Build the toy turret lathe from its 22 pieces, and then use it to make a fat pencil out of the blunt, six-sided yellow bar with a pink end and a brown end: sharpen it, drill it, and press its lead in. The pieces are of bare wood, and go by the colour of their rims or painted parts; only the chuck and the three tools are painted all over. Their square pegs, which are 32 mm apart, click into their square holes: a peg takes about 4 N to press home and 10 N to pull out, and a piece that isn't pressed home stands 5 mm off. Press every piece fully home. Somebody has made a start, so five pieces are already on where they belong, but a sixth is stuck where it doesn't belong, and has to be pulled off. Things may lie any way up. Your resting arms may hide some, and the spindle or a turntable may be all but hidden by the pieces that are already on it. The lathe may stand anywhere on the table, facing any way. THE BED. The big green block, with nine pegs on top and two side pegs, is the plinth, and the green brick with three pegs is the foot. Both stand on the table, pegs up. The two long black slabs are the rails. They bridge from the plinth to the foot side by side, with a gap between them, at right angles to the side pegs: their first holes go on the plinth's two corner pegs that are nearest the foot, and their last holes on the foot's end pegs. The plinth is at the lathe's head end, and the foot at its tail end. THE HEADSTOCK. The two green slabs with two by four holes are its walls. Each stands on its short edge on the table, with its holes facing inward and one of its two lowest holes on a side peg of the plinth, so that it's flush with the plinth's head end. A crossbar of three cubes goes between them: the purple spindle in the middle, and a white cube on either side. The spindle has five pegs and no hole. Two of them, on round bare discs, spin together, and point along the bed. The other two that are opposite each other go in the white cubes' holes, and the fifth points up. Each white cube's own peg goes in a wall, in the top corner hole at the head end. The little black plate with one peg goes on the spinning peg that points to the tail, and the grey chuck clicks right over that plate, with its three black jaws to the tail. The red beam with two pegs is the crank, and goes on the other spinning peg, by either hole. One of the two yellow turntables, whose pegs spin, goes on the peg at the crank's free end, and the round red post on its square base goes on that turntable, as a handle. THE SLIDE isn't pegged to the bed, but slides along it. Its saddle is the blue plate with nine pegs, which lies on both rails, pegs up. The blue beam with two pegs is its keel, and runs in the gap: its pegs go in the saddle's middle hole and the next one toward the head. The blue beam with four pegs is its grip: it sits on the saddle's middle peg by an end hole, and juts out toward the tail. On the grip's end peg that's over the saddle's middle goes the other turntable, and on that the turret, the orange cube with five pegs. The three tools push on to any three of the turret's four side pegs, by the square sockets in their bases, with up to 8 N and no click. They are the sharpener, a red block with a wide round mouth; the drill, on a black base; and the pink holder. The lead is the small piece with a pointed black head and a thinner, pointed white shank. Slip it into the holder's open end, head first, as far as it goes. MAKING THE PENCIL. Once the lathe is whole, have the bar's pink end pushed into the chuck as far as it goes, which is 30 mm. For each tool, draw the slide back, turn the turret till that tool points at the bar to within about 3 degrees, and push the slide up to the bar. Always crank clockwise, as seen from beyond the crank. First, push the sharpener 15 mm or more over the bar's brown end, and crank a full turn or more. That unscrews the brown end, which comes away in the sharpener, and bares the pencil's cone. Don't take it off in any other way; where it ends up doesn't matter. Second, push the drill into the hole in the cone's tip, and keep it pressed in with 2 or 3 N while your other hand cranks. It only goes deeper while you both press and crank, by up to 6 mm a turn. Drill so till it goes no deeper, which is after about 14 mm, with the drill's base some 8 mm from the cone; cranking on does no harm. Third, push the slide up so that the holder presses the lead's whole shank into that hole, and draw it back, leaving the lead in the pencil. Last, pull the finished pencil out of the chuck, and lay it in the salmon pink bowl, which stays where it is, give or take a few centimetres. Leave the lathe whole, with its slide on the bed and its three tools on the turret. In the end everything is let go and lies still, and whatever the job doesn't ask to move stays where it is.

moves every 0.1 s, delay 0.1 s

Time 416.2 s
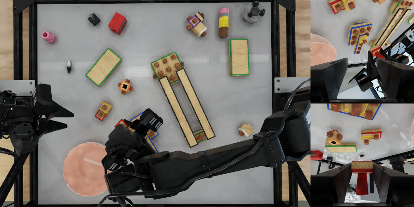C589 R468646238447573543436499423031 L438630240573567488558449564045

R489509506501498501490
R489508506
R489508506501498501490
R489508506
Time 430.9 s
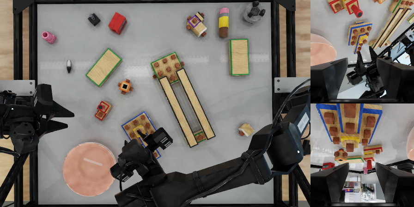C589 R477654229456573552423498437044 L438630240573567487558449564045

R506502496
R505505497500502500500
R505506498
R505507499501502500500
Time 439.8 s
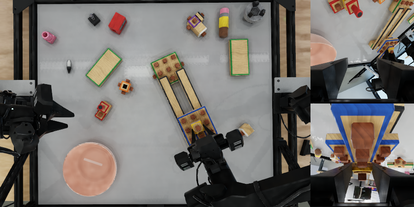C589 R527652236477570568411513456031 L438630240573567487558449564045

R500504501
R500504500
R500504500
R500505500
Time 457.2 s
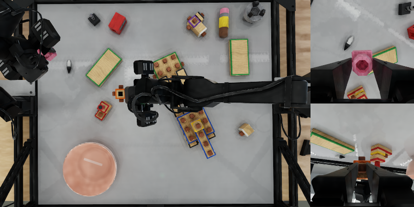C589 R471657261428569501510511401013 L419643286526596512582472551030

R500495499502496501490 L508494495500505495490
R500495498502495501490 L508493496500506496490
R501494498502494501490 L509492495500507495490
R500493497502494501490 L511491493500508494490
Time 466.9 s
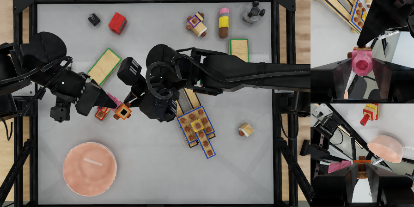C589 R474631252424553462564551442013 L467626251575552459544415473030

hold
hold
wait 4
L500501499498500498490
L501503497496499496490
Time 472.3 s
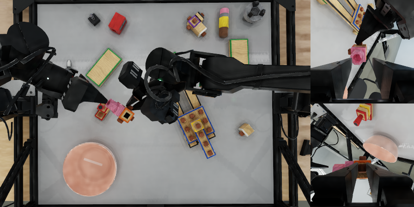C589 R476633250427555460567548443013 L462620255575555463547417471032

L499496504501499501500
L499496503502499502500
L499495504
L499496504501499501500
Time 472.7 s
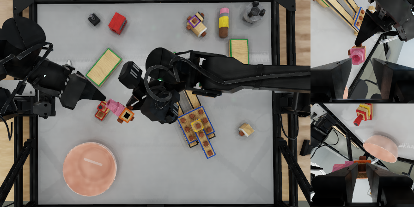C589 R476633250427555460567548443013 L462618256575557465549418470032

L499496503501499501500
L499496503
L499497503502499501500
L500497503
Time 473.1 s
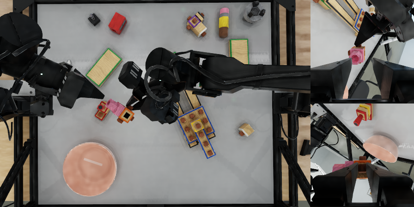C589 R476633250427555460567548443013 L461617257574559467550419469032

L500496503501500501500
L499496503501500501500
L499497503501499502500
L499497503
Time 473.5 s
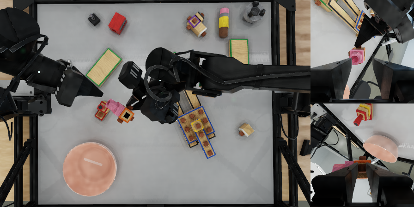C589 R476633250427555460567548443013 L461615258574560468551420468032

L499496503501499501500
L500497503
hold
hold
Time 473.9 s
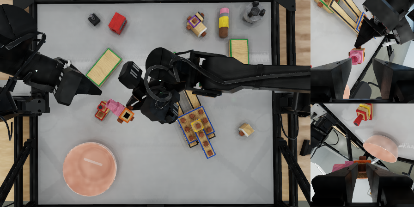C589 R476633250427555460567548443013 L461614259573561470552421468032

hold
hold
L499508506501498503500
L495530521503492511500
L485558539505485520500
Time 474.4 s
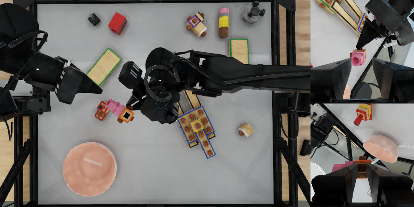C589 R476633250427555460567548443013 L460618262571565473558424469032

L469581551507481529500
L451590553507480535500
L434588546506482538500
L424578534504484538500
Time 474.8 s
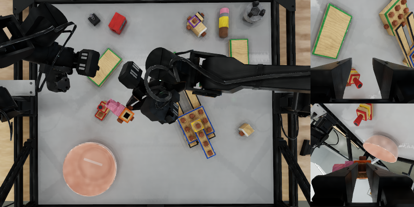C589 R476633250427555460567548443013 L442652282538592495591462485032

L424562521503488535500
L436543510501492528500
L459524504500496517500
L483510501499499507500
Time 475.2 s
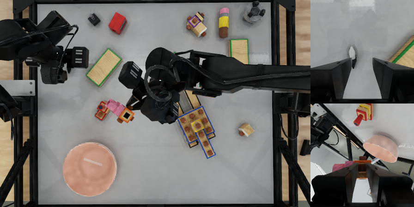C589 R476633250427555460567548443013 L418670287500600499600500497032

L496502500
hold
hold
hold
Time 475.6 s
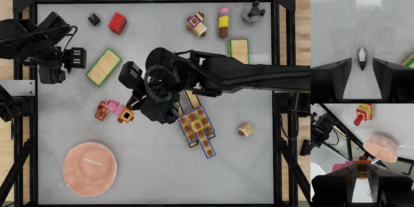C589 R476633250427555460567548443013 L417671287499600498600501496032

hold
L500502500
L500504500
L500505500
L500505499
L500505499
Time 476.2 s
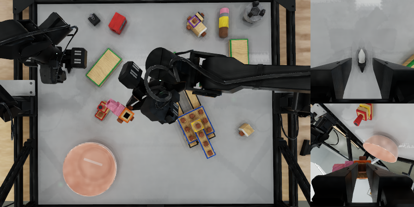C589 R476633250427555460567548443013 L417672287499600498600501496032

L499505500
L499506500
L499505499
L500505499
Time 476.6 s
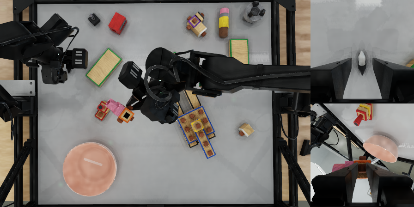C589 R476633250427555460567548443013 L417674287499600498600501496032

L500505499
L499505499
L499504499
L499503499
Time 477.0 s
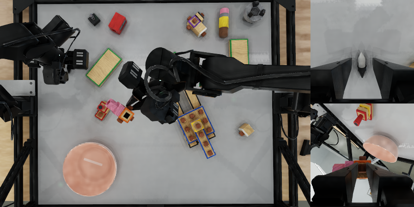C589 R476633250427555460567548443013 L417676287499600498600501496032

hold
L500500499500500500468
L500500499500500500468
L500500500500500500481
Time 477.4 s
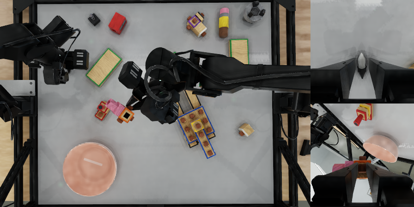C589 R476633250427555460567548443013 L417676287499600498600501496010

L500500500500500500491
L500500500500500500491
L500500500500500500491
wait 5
R499498499498502499490 L500494500
R498497497497505498490 L500488500
R498497496496507497490 L501485500
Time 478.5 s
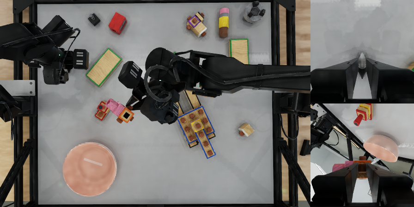C589 R475633249426555461566545440013 L417674287499600499600501496010

R499497496497506497490 L501487500
R499497497497504498490 L505490501501500497491
R499497498498504499490 L510491502502499495491
R499497498497504499490 L512491502502499495491
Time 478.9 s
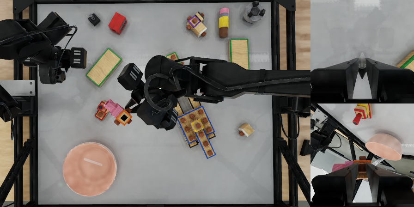C589 R475632248425556464563541434013 L419670287502600500600498496010

R499497498497505499490 L512490502502499495491
R499498498498504499490 L512490502502499495491
R499498498498504498490 L512491502502499495491
R499498498498504498490 L512492502502499495491
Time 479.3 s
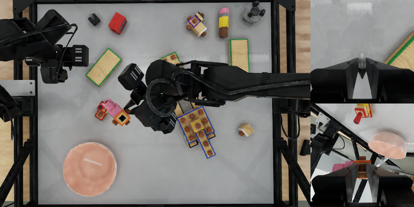C589 R474630247424556467559539429013 L423666288509600502600491498010

R499499498498504499490 L513492501502499494491
R499499498498504499490 L513492501502499494491
R499498498497504499490 L513492501501499494491
R499498498497504499490 L513491501501499494491
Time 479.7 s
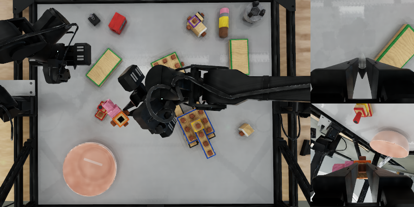C589 R474630247424557470556535425013 L428663288517598505599483498010

R499498497498504499490 L513491501502499494491
R499498499499503500490 L508495501501499496491
R500499499498503500490 L508495500501499496491
R500499499498503499490 L510492499501500495491
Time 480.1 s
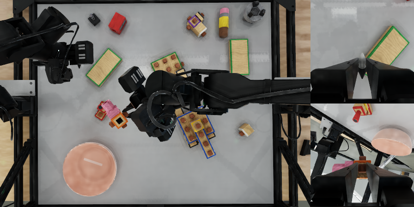C589 R474629246422557472552533422013 L432660288523597507597477499010

R499499498497504499490 L513490499501500494491
R499499497497504500490 L513490500501499494491
R500499498497504499490 L513491500501499494491
R500499498498504499490 L513490500501499494491
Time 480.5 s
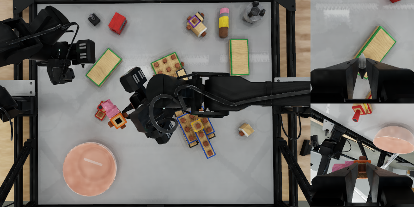C589 R473628245422556474548529417013 L437657288531595509595469500010

L508494500501500496491
R500500499498503500490 L508494499500500496491
R499500499498504500490 L510493498500500495491
R499500498497504499490 L512491498501500494491
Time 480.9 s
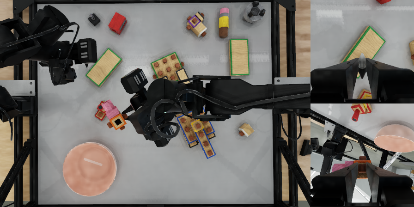C589 R473628245421556477544527415013 L441654288537592509593463499010

R499500498497504499490 L512490499501499493491
R500499498497504500490 L512490498500500493491
R500500499498504500490 L511491498500500494491
R500501498497504500490 L511491498500500494491
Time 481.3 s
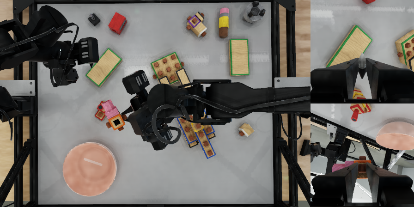C589 R473627244420556480539524411013 L446650287545589510589455499010

R500501498497504500490 L512490497500500494491
R500501498497505500490 L513490496500500493491
R500501498497505500490 L512490496500500493491
R500501498497504500490 L512490496500500493491
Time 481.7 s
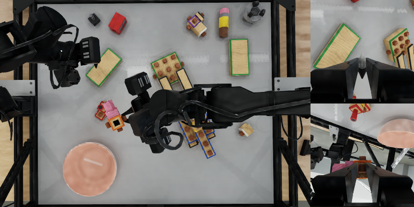C589 R473627243418555482534521408013 L450647286553584510584446499010

R500501499497503499490 L509492497500501495491
R500501499497504500490 L510492497500501495491
R500502498497505500490 L510492495500501494491
R500503497497504500490 L511491494500501493491
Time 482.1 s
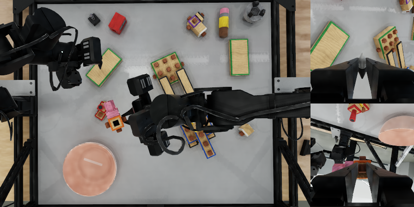C589 R473628243418555485528517406013 L455643284560579510580440498010

R500502497497504500490 L511490495499500493491
R500502498497504500490 L511490495499500493491
R500502499498504500490 L509493496499501495491
R500502499498504501490 L508493495499501495491
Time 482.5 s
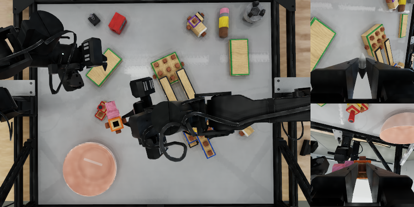C589 R473628242417554488523513404013 L459640282567574509574433498010

R500502499497504501490 L509492494499501494491
R501503498496504500490 L510491493499501493491
R501502498496504500490 L510491493499502493491
R500503498497505501490 L510490493499502493491
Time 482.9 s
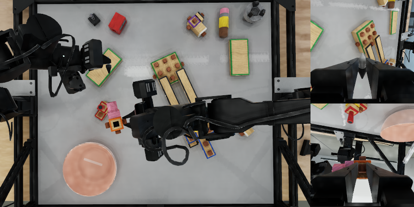C589 R473629241416553490518509402013 L462637280573568507568427498010

R500502499498503501490 L507494495499501495491
R500502499498503501490 L506494495499501495491
R501502500497503500490 L506492493499501495491
R501502500497504500490 L508491492499502494491
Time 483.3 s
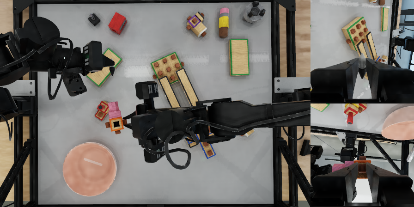C589 R473629241415552493513506401013 L465634278579562504562421498010

R501502500497504501490 L507492492498501494491
R501502500498504501490 L506492493499501494491
R501502500498503501490 L506492493499501495491
L504496497499501497491
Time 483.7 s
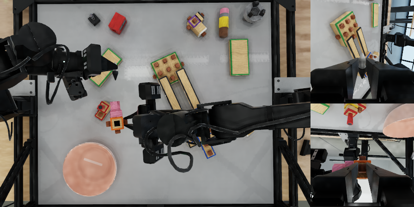C589 R473630241414551495507503400013 L468630275583555502555417498010

R500501501499501500490 L502497495
R500501501498502500490 L501498493500501499491
R500501502 L501498492
R501502502 L501498494500500498491
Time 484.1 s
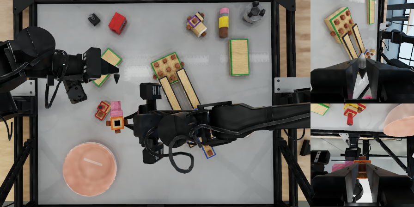C589 R474630242414550496505501400013 L469629272585553501553415497010

R501501502499501500490 L501498494
L501499495499500499491
R500501501499501500490 L501499495
R500501502 L501499496499501499491
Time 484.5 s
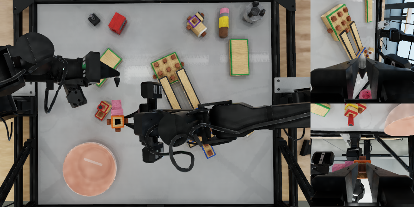C589 R474630242414550496504500400013 L469628270585552500552415498010

R501501501499501500490 L501498496
L501499496
R500500501499501501490 L501498496500500499491
R500501502 L501498496
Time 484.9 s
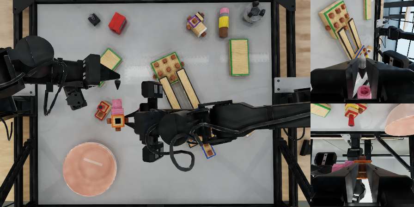C589 R474630242413550497503499400013 L470628268586551499551414498010

R500501501499502500490 L500499496500500499491
L500499496
R500501501 L501499496500500499491
R500501502499501501490 L501499496
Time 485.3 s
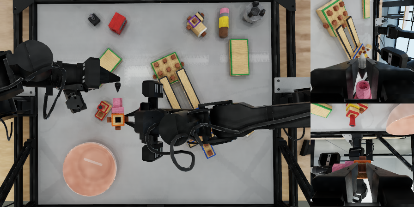C589 R474630243413550498501498400013 L470627267587550499550413498010

R500501501 L501499497500500499491
hold
hold
hold
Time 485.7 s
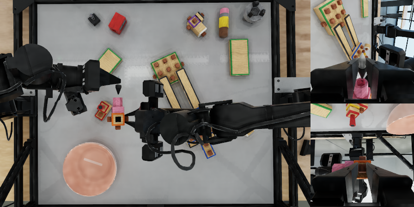C589 R474630243413549498501498400013 L471627266587549499549413498010

hold
L498501498499499500491
L497502496498498500491
L498503495
L499501495
